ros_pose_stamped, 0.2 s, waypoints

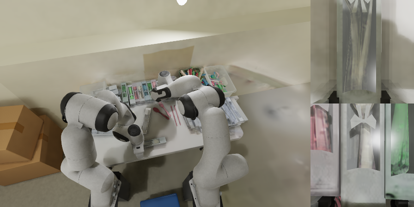R 618 -72 39, 0 0 -100, 19 -98 0, 62. L 236 108 23, 6 0 -100, -98 -19 -6, 38. Camera -164 -18 1148, 55 1 -84, -1 -100 -2
right_pose: {position: {x: 0.6179, y: -0.0720, z: 0.0389}, orientation: {x: 0.996, y: 0.094, z: 0.000, w: 0.000}}
right_gripper: {position: 0.0617}
left_pose: {position: {x: 0.2363, y: 0.1081, z: 0.0226}, orientation: {x: -0.770, y: 0.637, z: -0.022, w: 0.021}}
left_gripper: {position: 0.0380}

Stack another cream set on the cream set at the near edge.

right_pose: {position: {x: 0.6180, y: -0.0719, z: 0.0387}, orientation: {x: 0.996, y: 0.094, z: -0.001, w: 0.002}}
right_gripper: {position: 0.0621}
left_pose: {position: {x: 0.2353, y: 0.1092, z: 0.0227}, orientation: {x: -0.770, y: 0.637, z: -0.021, w: 0.021}}
left_gripper: {position: 0.0003}
